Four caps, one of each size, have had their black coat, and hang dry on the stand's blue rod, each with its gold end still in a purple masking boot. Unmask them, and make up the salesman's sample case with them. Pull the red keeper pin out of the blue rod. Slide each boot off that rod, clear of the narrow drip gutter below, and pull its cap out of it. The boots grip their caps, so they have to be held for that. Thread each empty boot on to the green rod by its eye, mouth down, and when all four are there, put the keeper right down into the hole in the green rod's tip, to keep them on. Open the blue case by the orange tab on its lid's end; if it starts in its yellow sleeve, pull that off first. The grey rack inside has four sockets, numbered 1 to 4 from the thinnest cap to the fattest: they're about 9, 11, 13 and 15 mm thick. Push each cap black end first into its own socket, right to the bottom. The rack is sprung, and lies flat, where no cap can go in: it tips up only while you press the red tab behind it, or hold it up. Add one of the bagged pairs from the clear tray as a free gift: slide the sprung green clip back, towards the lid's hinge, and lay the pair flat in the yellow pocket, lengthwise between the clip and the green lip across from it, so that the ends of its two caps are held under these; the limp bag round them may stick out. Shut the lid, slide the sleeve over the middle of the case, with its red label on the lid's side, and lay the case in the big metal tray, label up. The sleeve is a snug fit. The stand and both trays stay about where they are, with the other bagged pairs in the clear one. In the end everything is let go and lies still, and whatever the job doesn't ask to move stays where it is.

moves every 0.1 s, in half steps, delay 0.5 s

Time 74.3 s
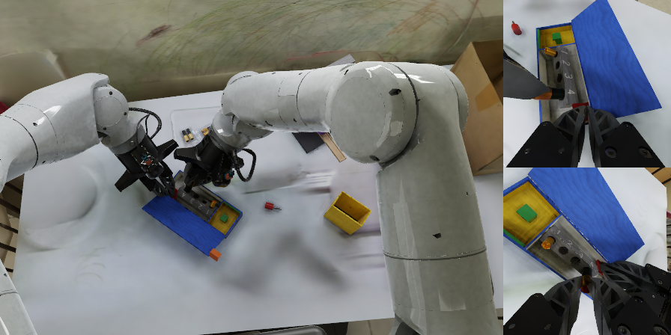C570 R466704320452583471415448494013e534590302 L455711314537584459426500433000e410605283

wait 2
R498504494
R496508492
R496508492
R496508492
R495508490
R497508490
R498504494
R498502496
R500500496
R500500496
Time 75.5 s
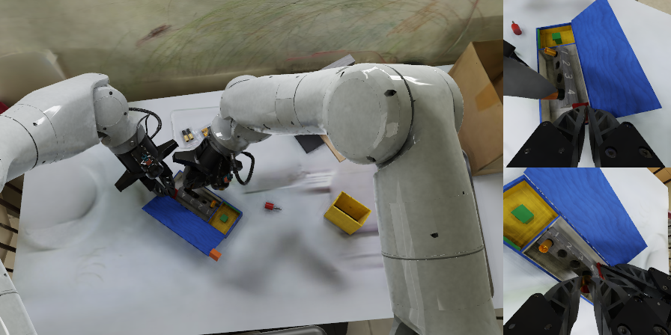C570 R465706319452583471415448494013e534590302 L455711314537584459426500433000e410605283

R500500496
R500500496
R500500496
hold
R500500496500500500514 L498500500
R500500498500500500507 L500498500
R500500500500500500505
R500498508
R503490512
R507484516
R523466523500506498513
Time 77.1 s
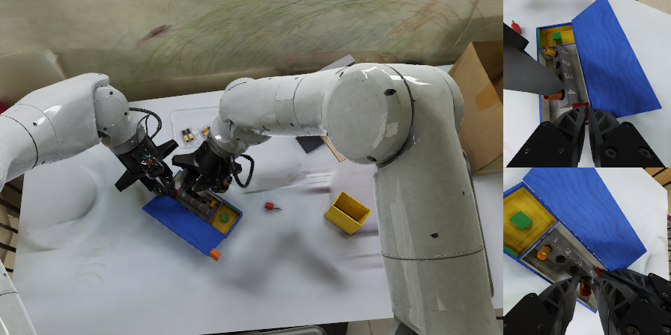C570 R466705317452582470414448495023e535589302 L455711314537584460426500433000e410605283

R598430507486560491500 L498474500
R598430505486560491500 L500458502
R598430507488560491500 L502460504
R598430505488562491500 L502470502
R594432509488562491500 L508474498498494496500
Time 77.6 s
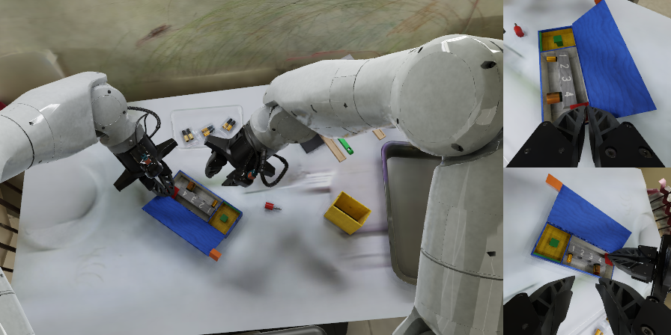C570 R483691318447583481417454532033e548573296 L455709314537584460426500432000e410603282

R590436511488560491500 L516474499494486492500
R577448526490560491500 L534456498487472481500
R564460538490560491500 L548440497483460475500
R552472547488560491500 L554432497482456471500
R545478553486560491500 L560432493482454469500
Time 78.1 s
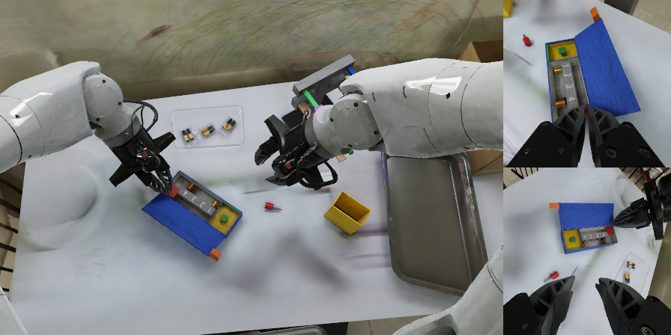C570 R507675317448585497444468577033e563555280 L455701314538583460427500432000e408599281

R543480558488560491500 L577446490488456469530
R543482558488558491500 L593458485492458467530
R543482556486558491500 L609468478494462466522e466526468
R543484556486560491500 L616478474496462464500
R547486559488558491500 L622480471496464464500
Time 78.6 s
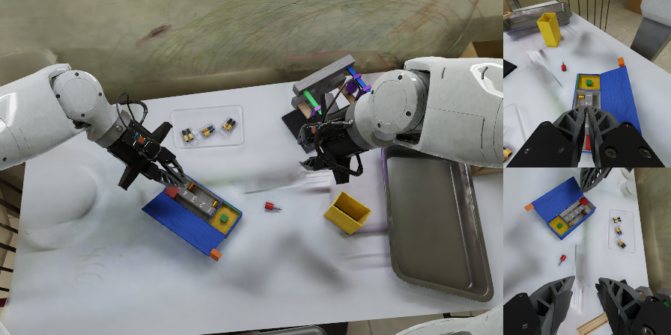C570 R523666323458590512491483598033e568548268 L467688314565568466453502412000e401598275

R551488563488558491500 L622482469496464464500
R566496574486560491500 L624480471498464464500
R579504584486560491500 L622482467496464464500
R585514585488552491500 L616486472496468470500
R584520581490544491500 L609492478493472474500
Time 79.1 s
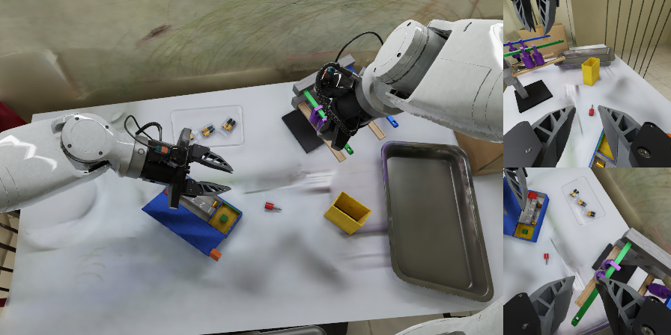C570 R533663336473595518543495590033e564547270 L492679312590543495491506401030e393603268

R561520555494526496500 L594500495493482488500
R538518532498510498500 L582510505492490500500
R521510513 L543504512498494502500
R512502507 L516500501
R508496504
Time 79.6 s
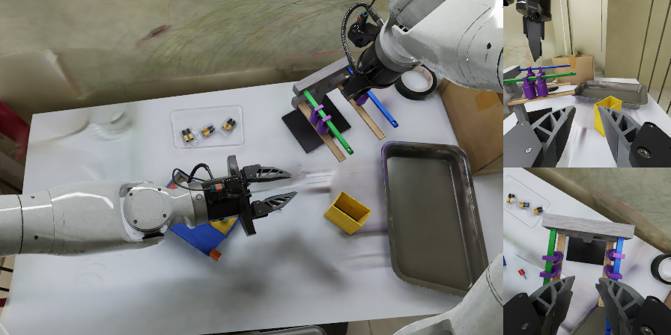C570 R550663354488598516581500559033e561553279 L521674309595516527527503404030e397616272

R506496504
R506496504
R506496504
R506496504
R506496504
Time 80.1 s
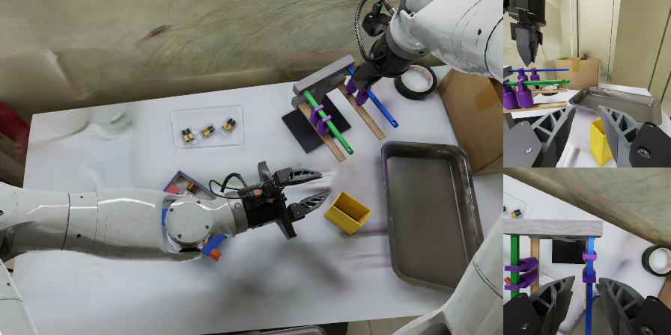C570 R556667359491599514585500553033e561559285 L533675310593515534534498406030e406622278

R506498502
R504498500
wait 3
R500512502 L523506511496498504500
R500526502 L549512521494494508500
R498534502 L547506519496496506500
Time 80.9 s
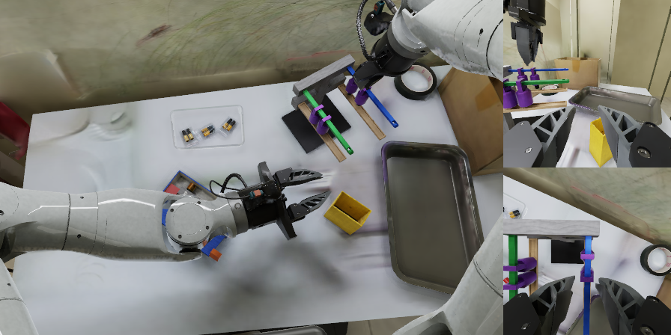C570 R556666359491599514585500552033e561559285 L534675310593515534534498406030e407623279

R496534502 L532504510496498502500
R496522502500500502467 L514504507
R496510500500500502467 L506502502
R496500502502498500480
R496500502502498500482
R498500502500500500482
R498500502500500500482
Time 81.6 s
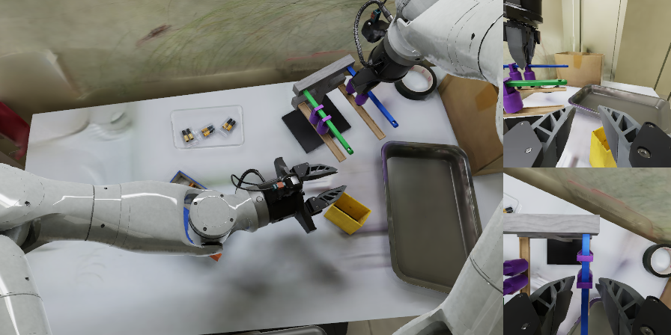C570 R557672360492599514585500552026e561562287 L542677313591520536537496407030e413624282

hold
hold
hold
hold
R500500494
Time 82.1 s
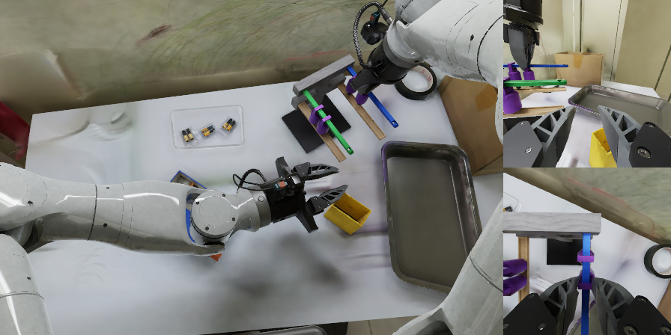C570 R557673360491599515585500552019e561562287 L542677313591520536537496407030e414624283

R505500488
R511500477
R518500471
R520498467
R520498467
R520500467
R520500465
R520500465
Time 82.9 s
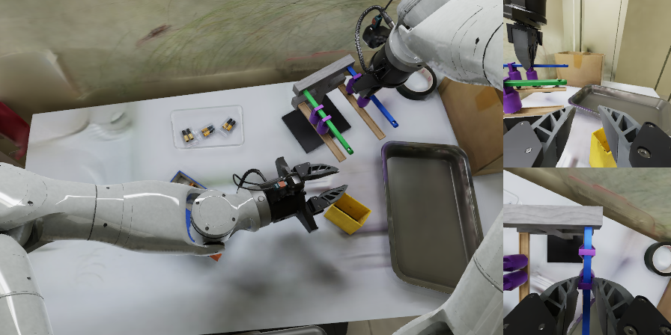C570 R558673357491598515585499553019e562561286 L542677313591520536537496407030e414624283

R520498465
R520498465
R520498467
R520500467
R520500467
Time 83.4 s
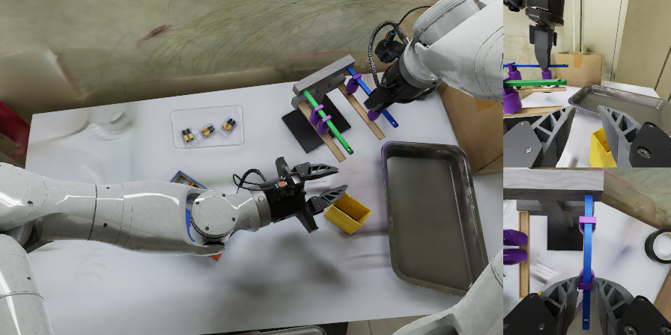C570 R563673349492599515585499553019e566557281 L542677313591520536537496407030e414624283

R520500465
R520500465
R518500465
R516498467
R498494466498500504490
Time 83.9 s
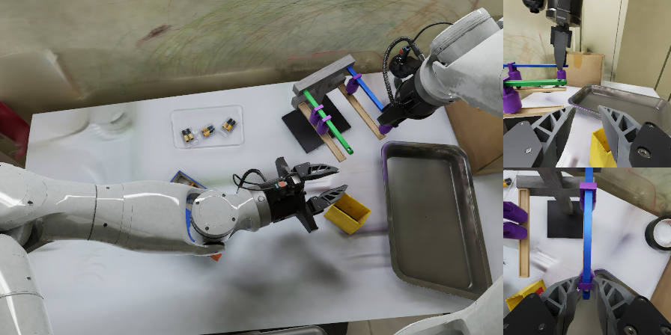C570 R568673341492599515585499553019e570554276 L542677313591520536537496407030e414624283

R482492463
R452488457493500514490
R429484452489500521490
R421480452487500521490
R419482451487498521490
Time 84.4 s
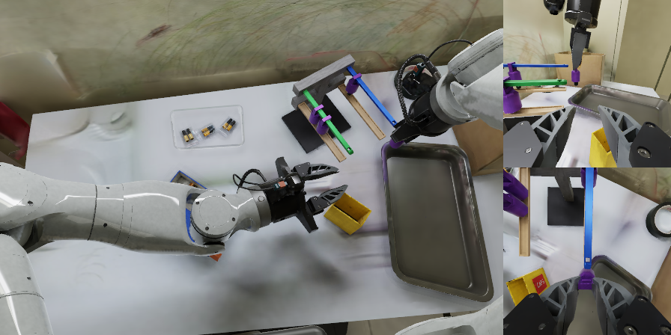C570 R572672333491599514585500553019e572551271 L542677313591520536537496407030e414624283

R434484460491498514490
R450488469498500506490
R473492482
R488496491
hold
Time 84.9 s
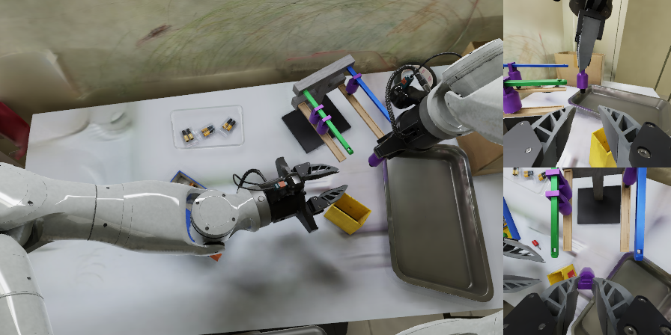C570 R558669323478597507584516552019e573548266 L542677313591520536537496407030e414624283

hold
hold
hold
hold
hold
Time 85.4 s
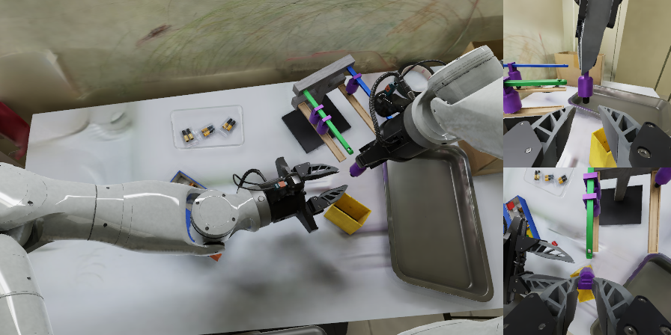C570 R550667318474596504583520551019e572546263 L542677313591520536537496407030e414624283

L510502505
L520504509
L523504511
L523504513
L523506513
L525506513
L514504509500500502470
L504500502502500502470
L500500502502500500483
L500500502500500500490
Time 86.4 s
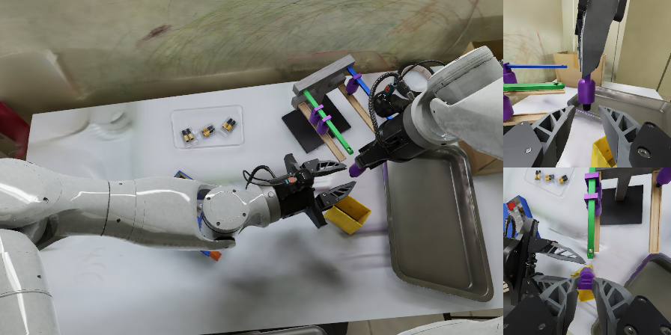C570 R550667318474596504583520551019e572546263 L547678316591520536537496407030e418626284

L500500500500500500490
L500500500500498500490
hold
hold
hold
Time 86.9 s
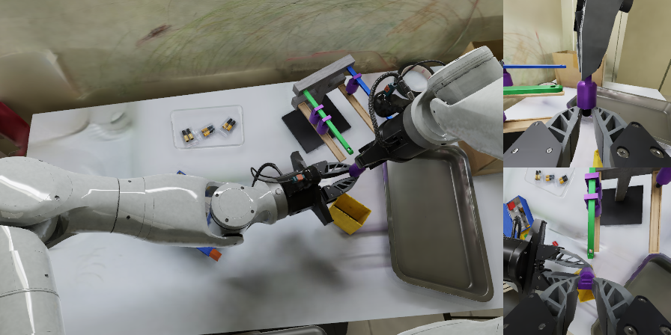C570 R550667318474596504583520551019e572546263 L550679317591521536537496407011e421626285

hold
L496514498
L494526498
L492536496
L492536496
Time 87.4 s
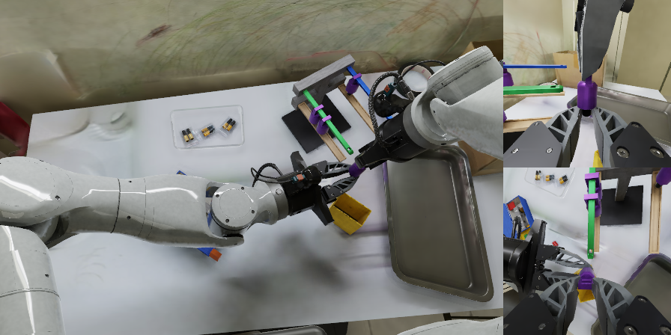C570 R550667318474596505583520551019e572546263 L550679317591520536538496408011e421627285

L473520488
L451502481
R500504500502500496490 L437496481500504506490
R500508502504500492490 L435494484499506510490
R498518504509498482490 L432502492497508516490
R498526506515498475490 L430508494495510522490
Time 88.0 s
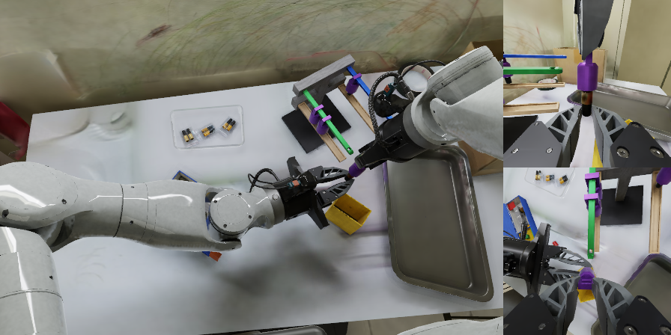C570 R550667318474596504583520551019e572546263 L548685316591520537538496408011e420629284

R492524504511498479490 L428508500497510524490
R490516505507498486490 L428506500497510522490
R489508513504500494490 L428510502497508522490
R487506513 L430510502497508524490
R493502512 L458504502497506514490
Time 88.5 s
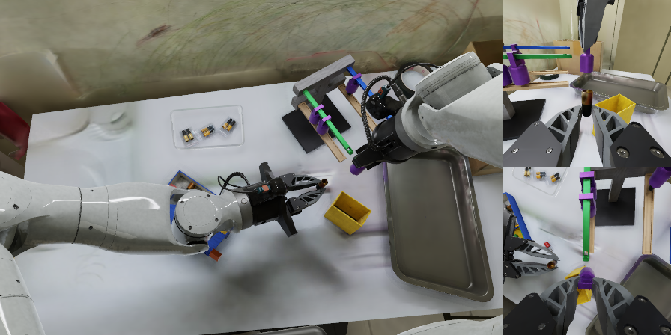C570 R550669319483598510585510552019e569545263 L532686312590529531534497406011e409622280

R500500508 L486496503
hold
hold
hold
hold
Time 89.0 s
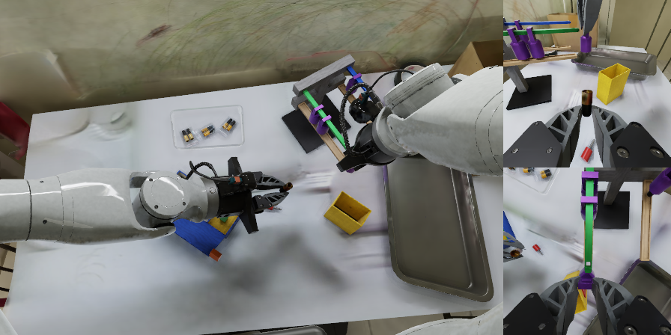C570 R548672321491598515585500552019e563545266 L516689311585548523526500403011e400610275

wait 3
R498500504 L474506499500504508490
R496502506 L454510497497506516490
R496502506 L456508502499504516490
R498500506 L466504500499504512490
R498500506 L470504498497506510490
R496500506 L472504500497504510490
R496500504 L476504503500502508490
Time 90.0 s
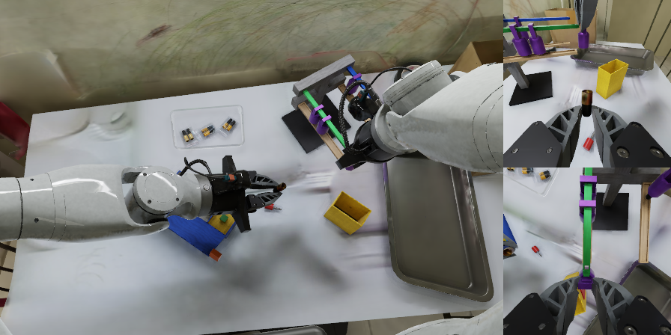C570 R547672322491598515585500552019e563545267 L511689311583552520524499403011e398607274

R498500504 L482504501500502506490
R498500504 L486504499
R496500506 L486504499500502504490
R496500506 L486504499500502506490
R496500508 L486502501500502506490
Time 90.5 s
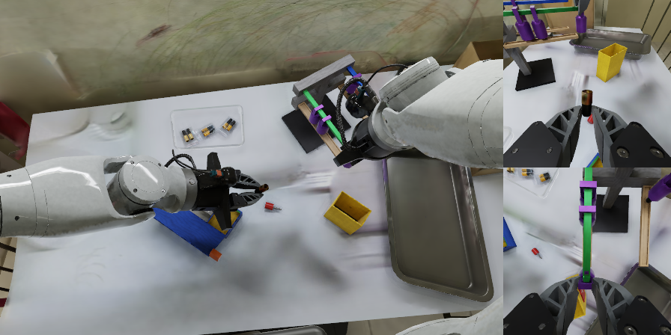C570 R547672323491598515585500552019e562546268 L503691311579560516520500402011e396603272

R496500506 L488502501
R496500504 L492502502
L496502502
hold
hold
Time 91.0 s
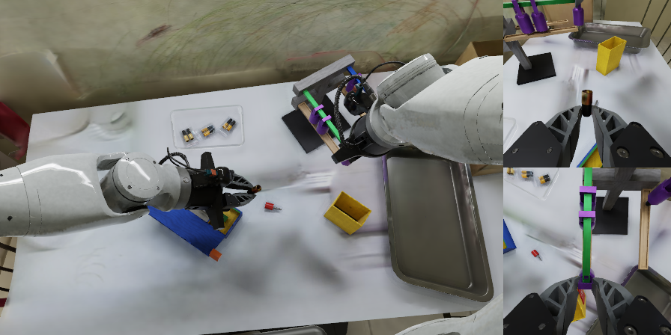C570 R546672325491598515585500552019e562546269 L500691310576563514519500402011e395601271

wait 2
R493500512
R487500521
R482500527
R483500525
R482500527
R482502527
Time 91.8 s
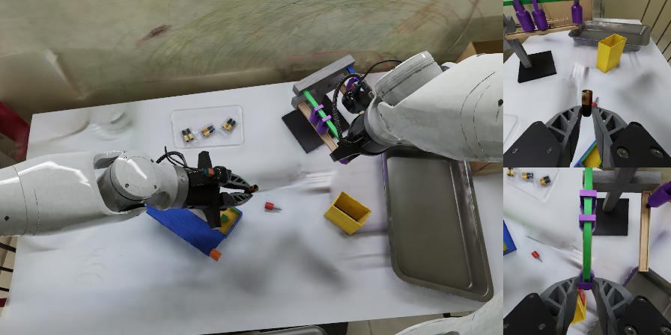C570 R545672326491598515585500552019e561546269 L498692311576564514518500402011e395600270

R482502527
R483502525
R489500515500498500514
R496500506500498500512
R500500500500500500510
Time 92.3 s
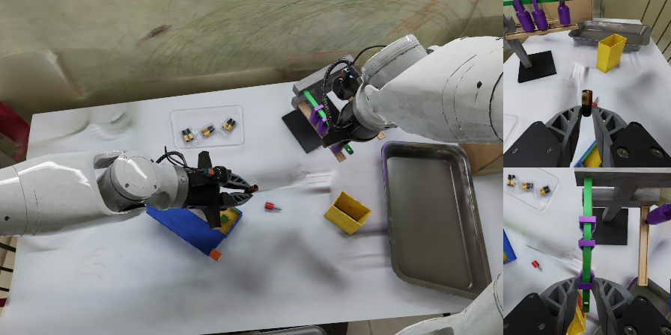C570 R541672332491598515585500552019e559548273 L498692311576564514518500402011e395600270

hold
hold
hold
R500490498
R500478498
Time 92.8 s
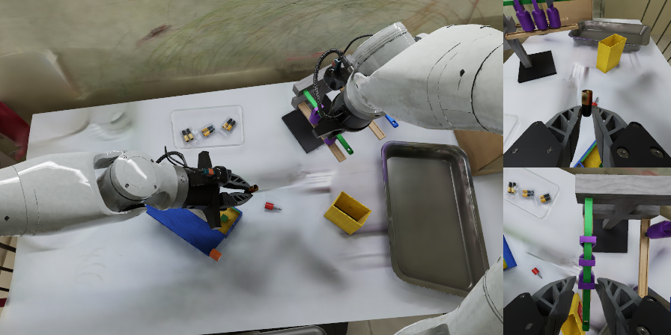C570 R539672336491598515585500553029e557550276 L498692311576564514518500402011e395600270

R494460496500494500500
R490448493502488500500
R479462489508466502500
R471484482512448505500
R465496474512442507500
R467496474512442507500
R467494474512442507500
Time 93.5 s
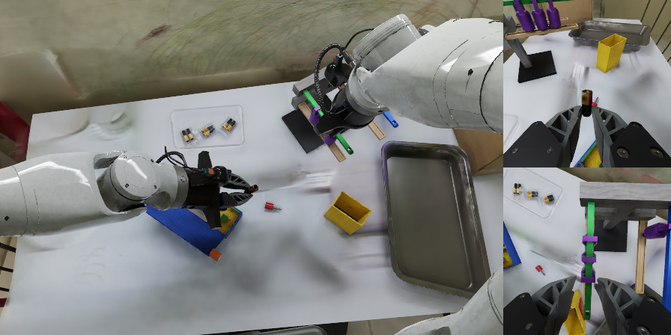C570 R538667335490599514584500555029e558548273 L498692311576564514518500402011e395600270

R467496474512442505500
R465500474512442505500
R465504474514442505500
R465510472516444505500
R466516470518444503500
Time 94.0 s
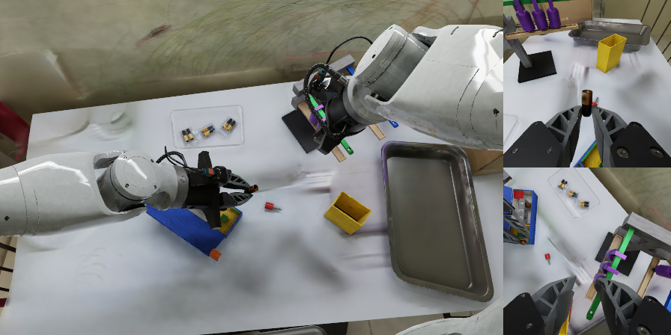C570 R531664331480596518549495587029e563546268 L498692311576564514518500402011e395600270

R466524468520444503500
R464530464520446503500
R464534462520446503500
R464534462522444501500
R466536462522444501500
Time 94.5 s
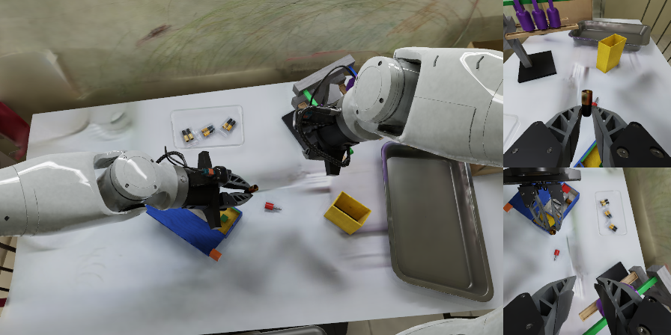C570 R523665325468593517499482598029e566546266 L498692311576564514518500402011e395600270

R464538460520446501500
R466538466516456503500
R468538470512464503500
R469540478506480500500
R469542482500492498500
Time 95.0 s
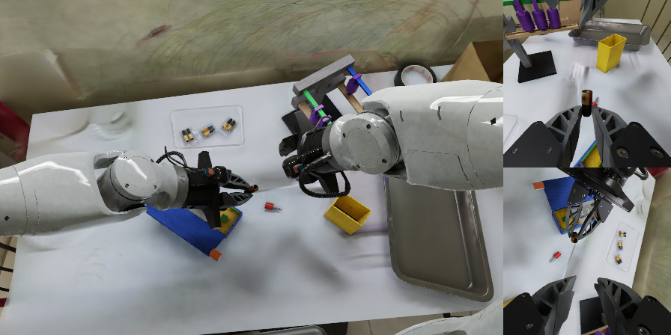C570 R514671319458589518453461579029e565548270 L498692311576564514518500402011e395600270

R481526489
R494510496
hold
hold
R494506500
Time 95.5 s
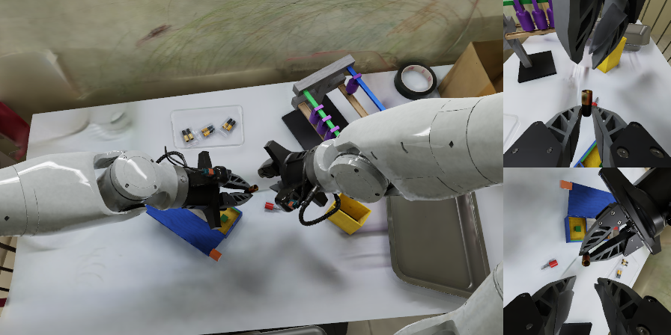C570 R506680313451586516433452556029e562552278 L498692311576564514518500402011e395600270

R488512497
R486516495
R486516495
R484516495
R484516495
R490510495500500500470
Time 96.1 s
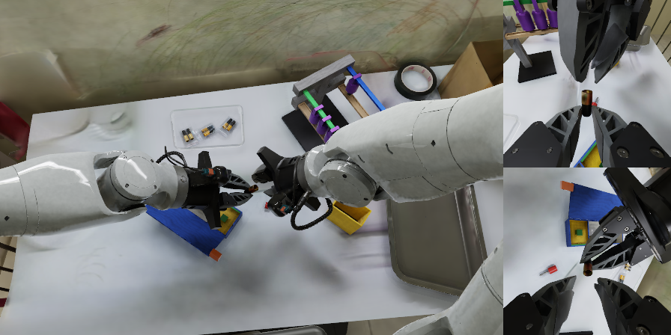C570 R503683312452586515432452556029e559555281 L498692311576564514518500402011e395600270

R498504498500500500470
R500500500500500500483
R500500498498500500489
R500500498498500500489
R500500498500500500489
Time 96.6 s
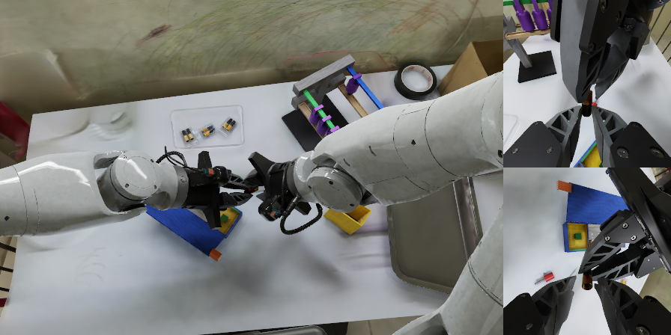C570 R500687311452586515432452556023e557557284 L498692311576564514518500402011e395600270

hold
hold
hold
hold
L500500500500502502520
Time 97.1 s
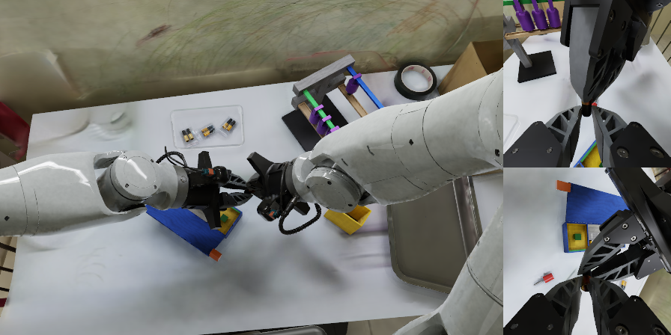C570 R500687311452586515432452556011e556558285 L498692311576564514518500402011e395600270

L500500500500502502520
L500498502500500500516
hold
L486488497
L474476495
L450468495502510502470
L434466496502520506470
L425490512505534510483
L427512520507550514500
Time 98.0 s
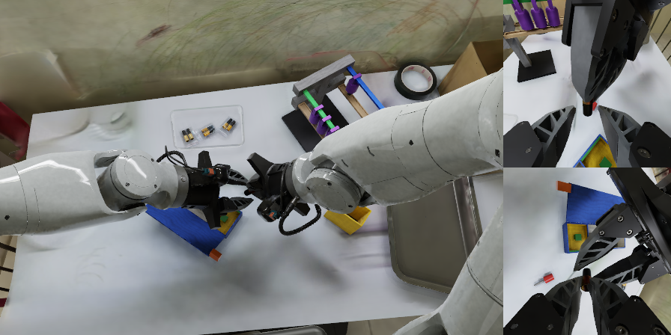C570 R500687311452586515432452556011e556558285 L498691311575564513518500402030e394600270

R492504504500492502490 L427528524507554518500
R484508507498486502490 L428528528509554519500
R465516518498470502490 L429530522507556518500
R449520523498456504490 L429530522507556518500
R442524529498452504490 L431530522507556518500
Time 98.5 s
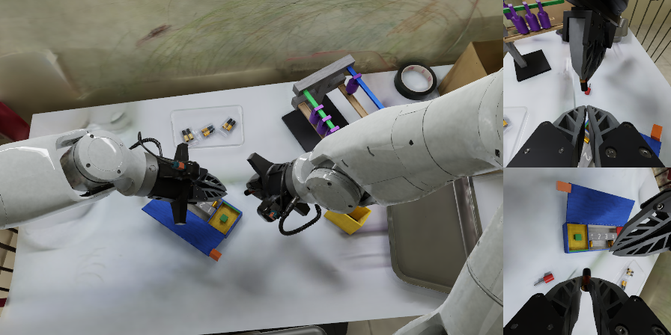C570 R500687311452586515432452556011e556558285 L484687309574568498496502400000e391595265

R440528529498450504490 L433528522505556516500
R436528531500448504490 L449532515503540512500
R436528531500450504490 L465538510504524508500
R439530525498454504490 L480542495502512504500
R441530521498456504490 L490544491
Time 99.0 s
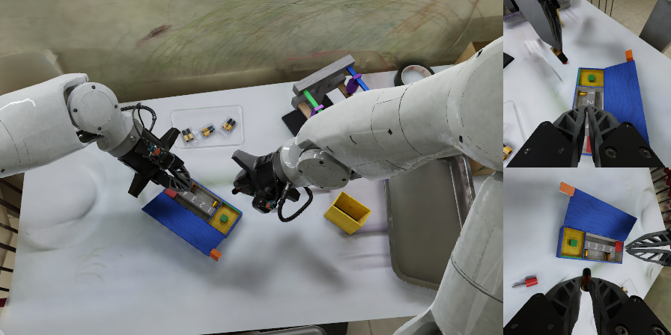C570 R492690313448585500421451538011e552563290 L466694313553579469446503416000e402595276

R456536506498474502490 L496528492
R470540492500490502490 L498510496
R487526487
R494508496
R496500502
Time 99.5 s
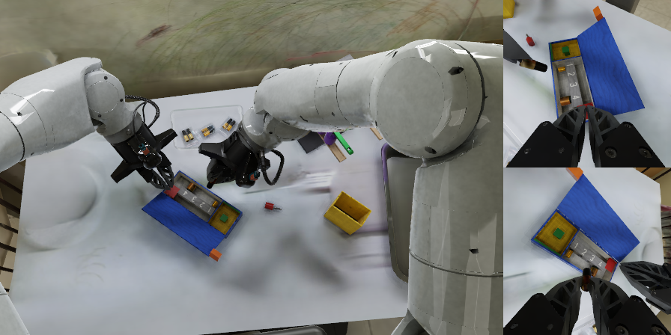C570 R478696319451583475414449500011e542577299 L456702316536584460426500433000e409599282

hold
hold
hold
hold
R494502500 L502514498
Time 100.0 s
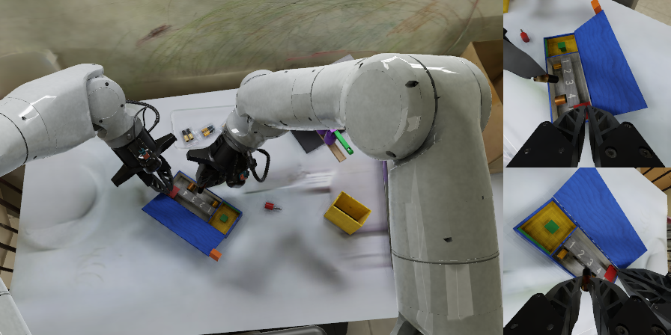C570 R473701318453583470414449493011e537585301 L455705315536584460426500433000e409601282

R490504497 L502526498
R492506496 L502526496
R496506498 L498520498
R498506498 L498516498
R498504498 L498518498
L500510498
L500506500
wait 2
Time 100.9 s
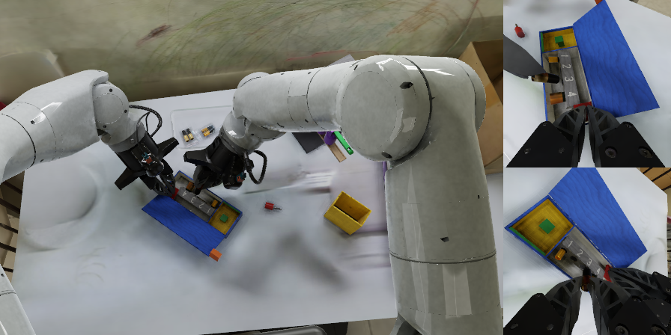C570 R471702318452583471415448493011e536586301 L455709315536584460426500433000e410604283

R500502498
R500504496
R500504496
R500504494
R498504496
R498504496
R498502496
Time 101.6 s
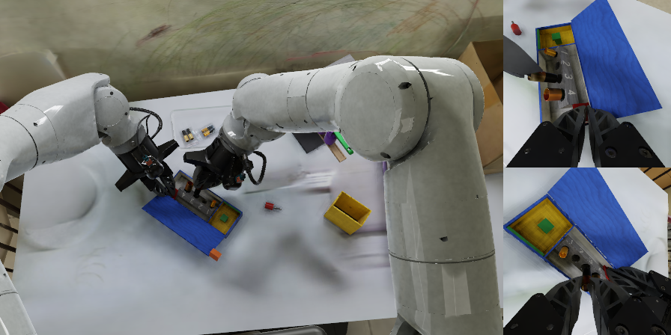C570 R471703318452583471415448493011e536586301 L455711314536584460425500433000e410605283

R498502498
R498502496
R498504496
hold
hold
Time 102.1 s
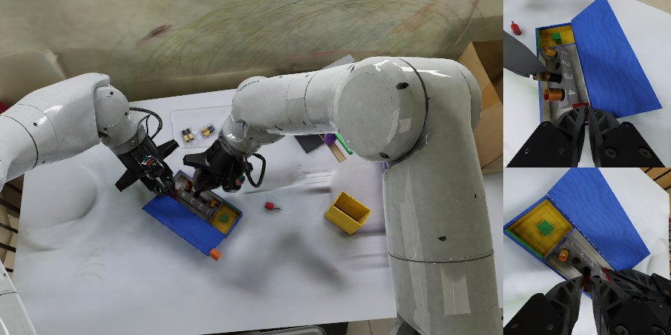C570 R471704317452583471415449493011e536586301 L455711314536584460425500433000e410605283

hold
hold
R498504496
R496506494
R494508494
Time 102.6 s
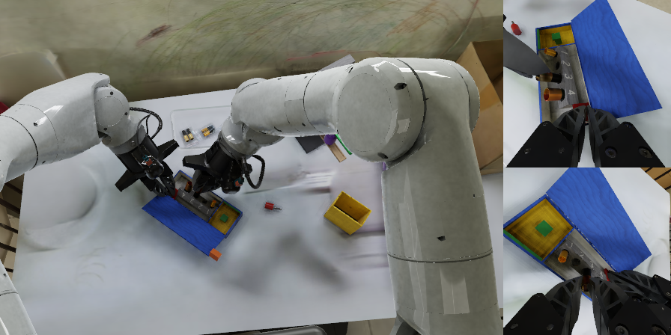C570 R471704316452583471415449493011e535587302 L455711314536584460425500433000e410605283

R494508494
R494508494
R494506496
R498504496
hold
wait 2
